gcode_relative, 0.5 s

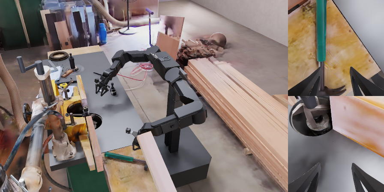R 604 -167 107, 56 35 -75, 52 -85 -1, 56. L 501 473 93, 35 -23 -91, -56 -83 -1, 51. Base. Camera 829 1561 1249, -27 -78 -56, -94 33 0

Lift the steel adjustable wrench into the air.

T1 G91 G1 X-17.4 Y-34.9 Z0.6 A2.0 B-1.7 C6.7 S54.9
T2 G91 G1 X0.0 Y0.0 Z0.0 A0.0 B0.0 C0.0 S52.5
M100 (base) 0.0 0.0 -0.1
